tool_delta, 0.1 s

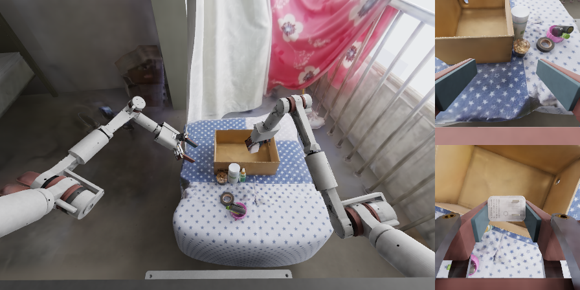R 156 679 590, -11 94 32, 95 0 31, 40. L -102 713 576, 71 70 -7, -8 -1 -100, 78. Base. Camera 848, 0 75 66, 100 0 0

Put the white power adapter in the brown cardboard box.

R513484521499500504495 L500500500500500500500 B500500500
